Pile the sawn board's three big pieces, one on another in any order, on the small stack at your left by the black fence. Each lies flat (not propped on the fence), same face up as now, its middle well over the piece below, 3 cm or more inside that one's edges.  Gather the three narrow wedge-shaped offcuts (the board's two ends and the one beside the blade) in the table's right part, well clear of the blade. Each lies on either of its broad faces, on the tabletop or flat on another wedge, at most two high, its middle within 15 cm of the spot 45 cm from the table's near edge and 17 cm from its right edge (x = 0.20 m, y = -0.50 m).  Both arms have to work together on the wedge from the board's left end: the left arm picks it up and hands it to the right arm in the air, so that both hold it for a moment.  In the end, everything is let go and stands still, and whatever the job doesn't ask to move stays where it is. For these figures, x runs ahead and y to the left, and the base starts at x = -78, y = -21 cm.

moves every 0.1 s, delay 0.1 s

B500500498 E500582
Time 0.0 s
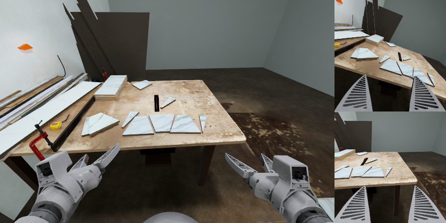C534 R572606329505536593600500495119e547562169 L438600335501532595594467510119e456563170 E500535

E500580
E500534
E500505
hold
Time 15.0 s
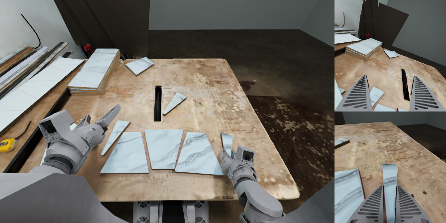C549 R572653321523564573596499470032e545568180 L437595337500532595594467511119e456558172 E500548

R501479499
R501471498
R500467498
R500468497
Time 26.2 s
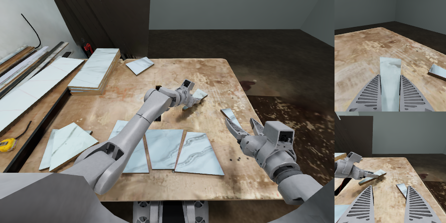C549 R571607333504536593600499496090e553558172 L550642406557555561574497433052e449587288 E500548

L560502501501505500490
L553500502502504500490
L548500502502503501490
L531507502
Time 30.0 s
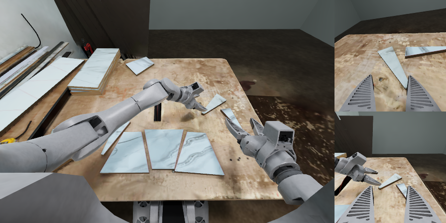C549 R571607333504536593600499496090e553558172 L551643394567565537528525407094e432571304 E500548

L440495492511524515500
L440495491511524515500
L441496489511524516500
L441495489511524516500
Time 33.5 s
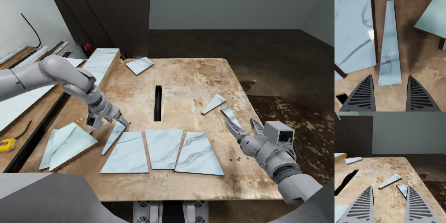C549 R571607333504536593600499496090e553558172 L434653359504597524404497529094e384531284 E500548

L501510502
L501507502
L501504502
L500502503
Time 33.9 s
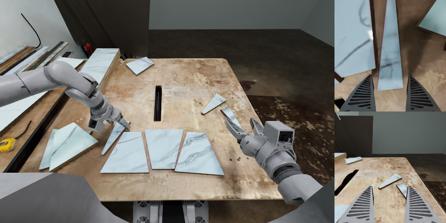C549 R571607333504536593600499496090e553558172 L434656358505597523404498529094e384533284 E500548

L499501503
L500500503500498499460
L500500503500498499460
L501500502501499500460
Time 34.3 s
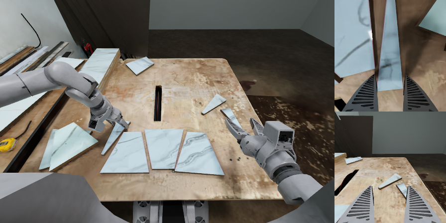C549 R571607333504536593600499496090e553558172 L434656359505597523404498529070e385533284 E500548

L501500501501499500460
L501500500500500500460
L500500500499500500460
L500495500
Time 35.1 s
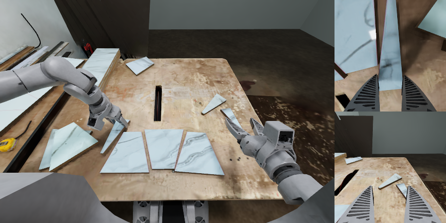C549 R571607333504536593600499496090e553558172 L435649358505597523404498528064e384531284 E500548

L498463503e496489493
L498477503e497495495
L499496498
L500501497
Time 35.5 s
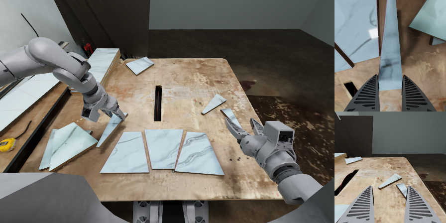C549 R571607333504536593600499496090e553558172 L434640360505597524404498528064e383527282 E500548

L500501498
L500501498
L500501498
hold
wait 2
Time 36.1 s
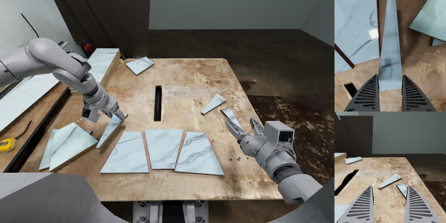C549 R571607333504536593600499496090e554558172 L434640359505597523404498528064e383528283 E500548

hold
R490504505499495500473 L511499504501496500490
R481509510498491500473 L521498508501492500490
R470513517497486499489 L538496515501487499490
R463515521496483498500 L549493521501484499490
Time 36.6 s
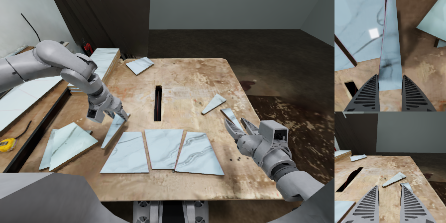C549 R565612335494539592600499507061e559564176 L442640360501597523402497518064e387531288 E500548

R460515524496482498500 L558492524501482499490
R460515525496481498500 L562492525501480499490
R461515526496481498500 L564493525501479499490
R462514526496482498500 L563484533503479499490
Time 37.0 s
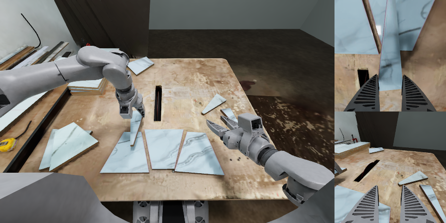C549 R548620344472547584594498533062e572579190 L465643364495598520400496491064e401533304 E500548

R463512524497483498500 L562475541505479499490
R466511523497483498500 L563478537504479500490e572463543
R474508519498487499500 L562481534504480500490
R482505516499491499500 L563483532504481499490
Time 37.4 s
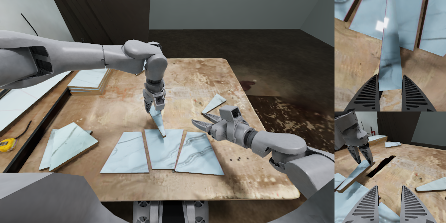C549 R536625351456552574586499551062e582589207 L486638375489597519406497465064e422523320 E500548

R490502508500495500500 L552490522502484500490
R498498504 L544492518501486500490e564487506
R499497502 L533493514501490500490
R499497502 L526492514502493500490
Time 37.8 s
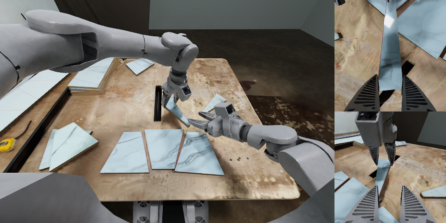C549 R533627353452552571583499556062e585591214 L507635383485597518417497444064e449518325 E500548

R499498502 L513496507501495500490
R499498501 L505499502e509494499
R500498501 Le504494500
L501496506
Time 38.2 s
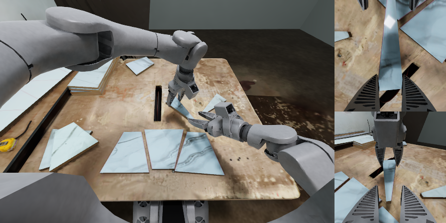C549 R533627353452552570582499557062e585591214 L510635384484597517419497442064e456517325 E500548

L500497504
L500498503
L500498503
L500499502
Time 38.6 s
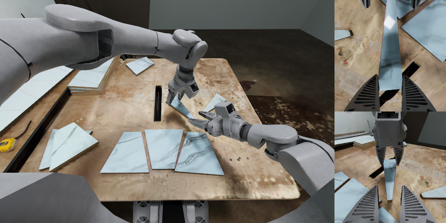C549 R533626354452552571582499557062e585591214 L510634385484597518419497441064e456516325 E500548

hold
hold
hold
R497503504
R494505508
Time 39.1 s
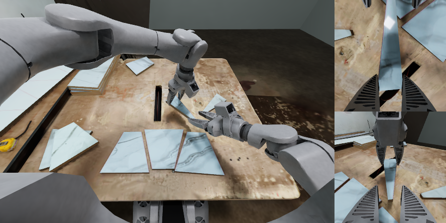C549 R533626354452552571582499557062e585591215 L510634385484597518419498441064e456516325 E500548

R492507511
R494508514
R494509514
R495510513
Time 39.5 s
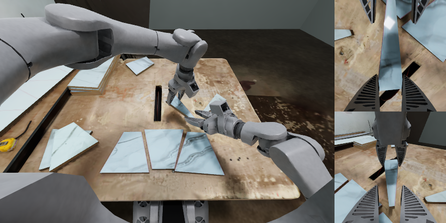C549 R529629358451552570582500557062e584593219 L510634385484597518419498441064e456516325 E500548

R496508511
R497506509
R498504506
R500503504
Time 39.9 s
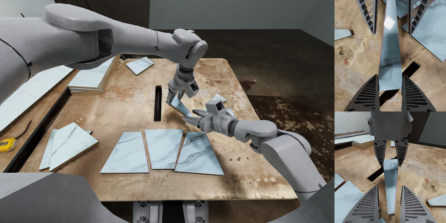C549 R527632361451552570582500557062e583595222 L510634385484597518419498441064e456516325 E500548

R500502502
hold
R501501501500500499460
R501501501500500499460
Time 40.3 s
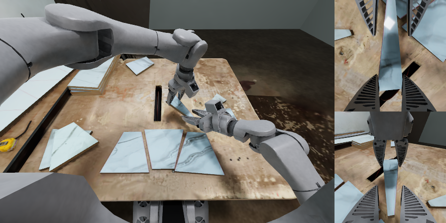C549 R526631362451552570582499557043e582595223 L510634385484597518419498441064e456516325 E500548

R501502500499500499460
R500502499499500500472
R500502499500500500472
R500502499500500500472
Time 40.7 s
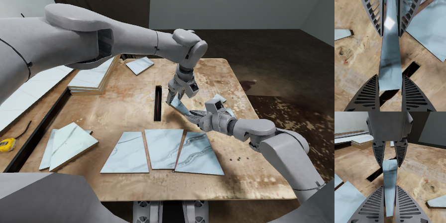C549 R527631362452552570582499557029e582595223 L510634385484597518419498441064e456516325 E500548

hold
hold
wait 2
L501500500500500500526
L500500500500500500526
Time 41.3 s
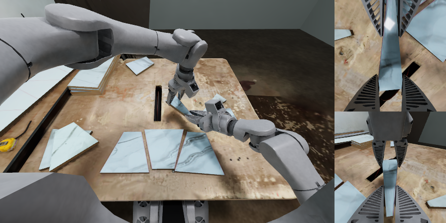C549 R527632362452552571582499557029e582595223 L510634385484597518419498441065e456516325 E500548

L500500500500500500524
L500500500500500500505
hold
hold
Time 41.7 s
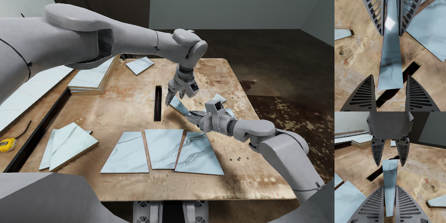C549 R527632362452552570582499557029e582595223 L510634385484597518420498441089e456516325 E500548

hold
L502491498
L503481497
L503471495
L503465495e501466496
R511501501500502500490 L502463498
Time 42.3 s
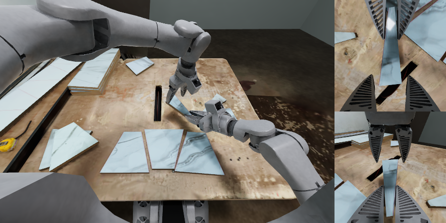C549 R527632362452552570582499557029e582595222 L511625382484597517420497440089e456509324 E500548

R522502502500504500490 L504462501
R535505502500507500490 L503472498
R543507501500509500490 L501479499
R552509501499511501490 L500490499
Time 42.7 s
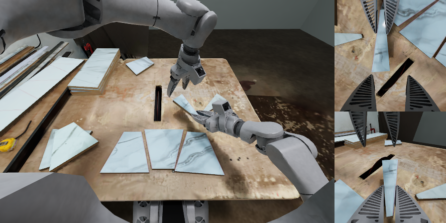C549 R541633363459552575587498549029e582594219 L512613382484597518420498441089e457499322 E500548

R556510502499512501490 L499497499e508484495
R557510502500512501490 L499501498e511483494
R557510502500512501490 L503494503
R558510502500513500490 L502497502
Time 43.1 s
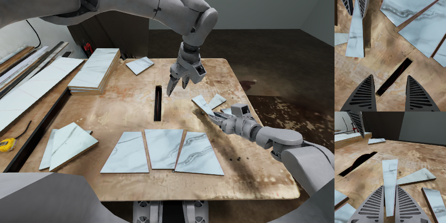C549 R565637364472552581594499533029e581593215 L512612382484597518420498440089e459494321 E500548

R559509503500513500490
R558509503500512501490 L498501500e511487494
R559509503500512501490 Le514483492
R559507504501513501490 L504493504
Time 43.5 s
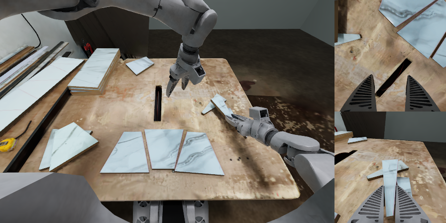C549 R589642364487553584599499516029e579593214 L512612382484597518419498441089e461492320 E500548

R558505506501513500490
R551505506501511500490 L499502500
R546504506501510501490 L499502500e513487492
R530509506501506501490 Le515486491
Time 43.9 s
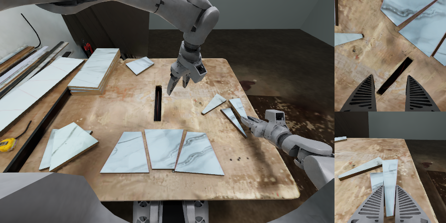C549 R609645365500553585600499501029e578594217 L512612382484597517420497441089e462491319 E500548

R515513505501503500490 L503494504
R505514504
R501512503 L498502499
R500508503 L498502499e510491493
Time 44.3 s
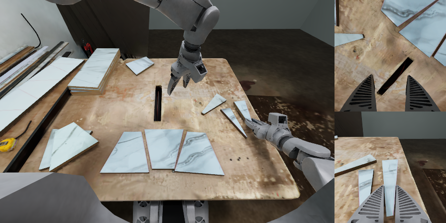C549 R615651366503553585600499497029e577595219 L512612382484597518419498441089e466488317 E500548

R500506503 Le512491493
R500503503 L502496503
R500501503
R499500503
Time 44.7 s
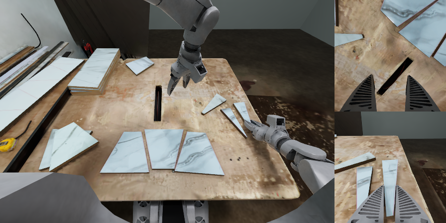C549 R615654366503552585600499497029e577595219 L512612382484597518419498441089e468486315 E500548

R499499503
R499499502
R499499502
R499499502
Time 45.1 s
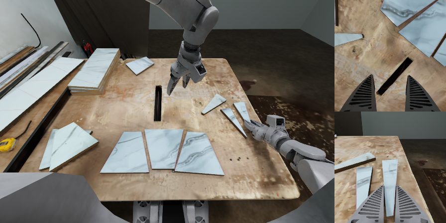C549 R615654366503552585600499497029e577595219 L512612382484597518420498441089e468486315 E500548

R499499502
hold
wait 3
R500500500500500500522 L506507494498505499460
R500500500500500500522 L512514487496509499460
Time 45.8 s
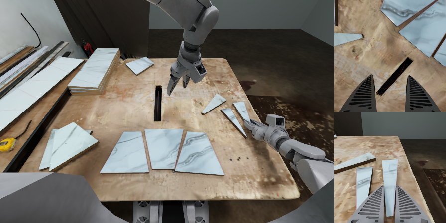C549 R615654366503552585600499497029e577595220 L513612381485597517418498443070e468487315 E500548

R500488500500500500521 L515520483495511499460
R500477500500500500505 L518523481494513499460
R496472494502496498460 L519523480494514498464
R490473487503491495460 L519524479494514498489e509513502
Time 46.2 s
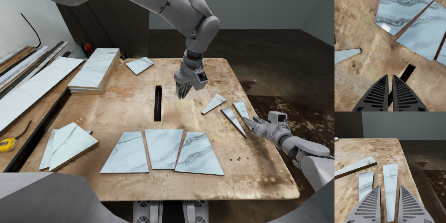C549 R614645367502550586600498499030e578594217 L520620373490599512409496458000e470490316 E500548

R479483477505484490471 L519524480494513498500e512515501
R472493471508478486500 L520523479494513499500
R468500465508476485500 L519524478494513499500
R468501464508476485500 L518524479493514499500
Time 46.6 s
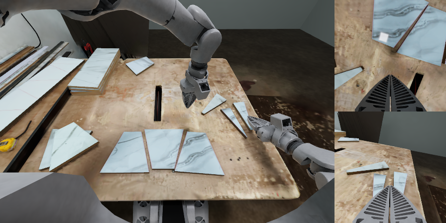C549 R604639358486541590595479525000e583588207 L527629365493600505403495476000e474497317 E500548

R467501465508476486500 L518524479493514498500
R467502466508476486500 L518525478494513498500
R468501467508476485500 L519524478494513498500
R468501467508476485500 L519524478494513499500
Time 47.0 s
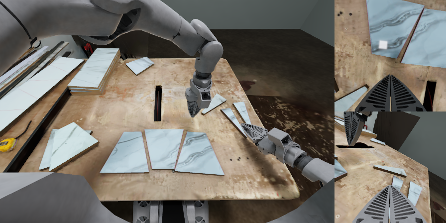C549 R591638346463535586574455550000e589582201 L534637357497600497400497495000e479507317 E500548

R469501468508476485500 L515521481495511499500
R469501468508476485500 L512517483495509499500
R469501468509476485500 L506510491497505500500
R470501468509476486500 L501505496
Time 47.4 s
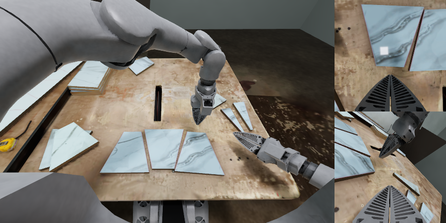C549 R577638333443536574542435564000e595580202 L539643351498600491400498507000e484515315 E500548

R472499471509476486500 L499502499e495503503
R472497473510476485500 L498501500e494502504
R471497474510476485500 L496504500
R470497474510476486500 L497503501
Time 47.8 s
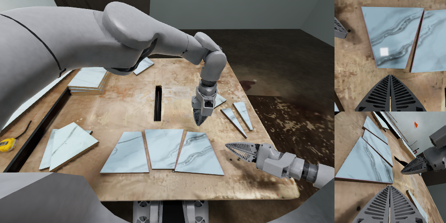C549 R564639320428541555504422563000e600579206 L539643351497600491400498507000e484517315 E500548

R470497474511476486500
R470498474511476486500
R470499474510476486500
R470499474510476486500e514491504
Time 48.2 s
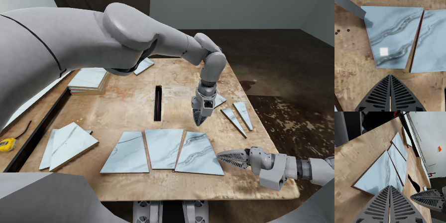C549 R551640309421551535467418546000e602579209 L539644351497600491400498507000e484518315 E500548

R470501473510476486500e517488503
R469503469509476486500
R472503473508479488500
R476502477507482489500e517486505
